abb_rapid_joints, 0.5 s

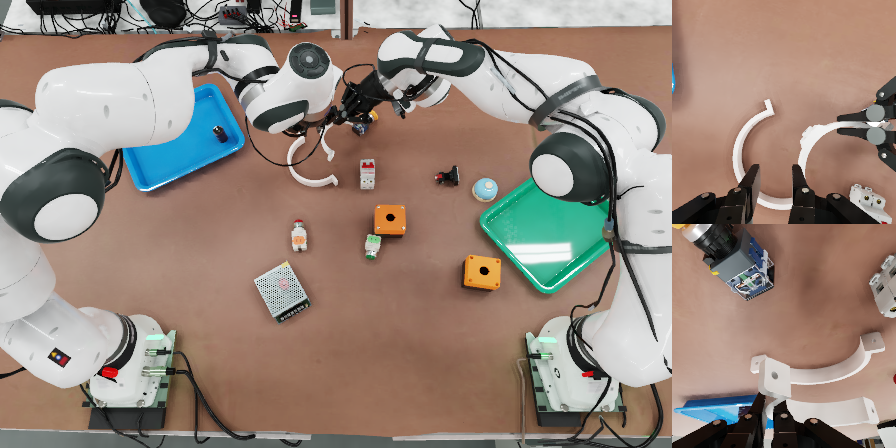R joints 26 49 11 -81 53 133 71, 583 25 111, -18 70 -69, -97 -26 -1, 10. L joints -33 24 -13 -106 26 135 -78, 511 92 170, 24 7 -97, 28 -96 0, 30. Camera -76 2 1064, 35 3 -94, 1 -100 -3
T_ROB_R: MoveAbsJ [25.7,48.8,10.7,-80.6,53.2,133.4,70.7], vmax, fine, tool0;
T_ROB_R: g_MoveTo 9.7;
T_ROB_L: MoveAbsJ [-32.5,24.4,-13.0,-105.9,25.9,134.6,-78.2], vmax, fine, tool0;
T_ROB_L: g_MoveTo 30.3;

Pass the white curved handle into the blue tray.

T_ROB_R: MoveAbsJ [27.1,53.4,9.6,-73.7,51.4,132.1,74.2], vmax, fine, tool0;
T_ROB_R: g_MoveTo 0.1;
T_ROB_L: MoveAbsJ [-33.9,27.9,-12.6,-101.8,26.7,133.5,-79.2], vmax, fine, tool0;
T_ROB_L: g_MoveTo 29.9;
